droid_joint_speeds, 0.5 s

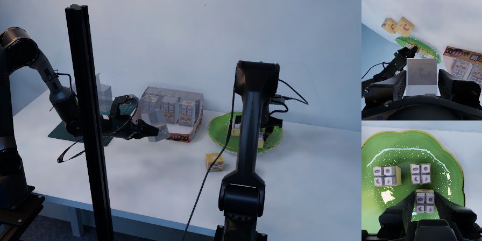R joints 1 122 -81 -3 33 2, 470 -288 31, 30 -2 -95, 3 -100 3, 42. L joints -44 98 -23 7 -50 -33, 265 8 124, 58 -72 -39, 55 69 -47, 47. Camera -732 -358 803, 82 23 -52, 26 -96 0

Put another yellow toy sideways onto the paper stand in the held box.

[0.02, -0.16, -0.05, 0.00, 0.21, 0.00, 0.68, 0.00, 0.00, 0.00, 0.00, 0.00, 0.00, 0.63]
